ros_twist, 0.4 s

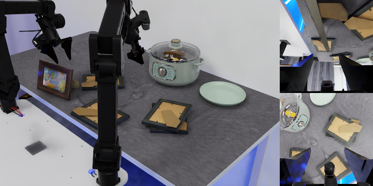R 331 -123 271, 46 -8 -88, -59 -77 -24, 79. L 240 234 171, -2 -62 -78, 100 2 -5, 61. Camera -496 -897 772, 63 59 -50, 68 -73 1

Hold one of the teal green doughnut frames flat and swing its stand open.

right_twist: {linear: {x: 0.000, y: 0.000, z: 0.000}, angular: {x: 0.00, y: 0.00, z: 0.00}}
right_gripper: {position: 0.080}
left_twist: {linear: {x: 0.076, y: -0.077, z: 0.006}, angular: {x: 0.11, y: -0.59, z: -0.90}}
left_gripper: {position: 0.062}
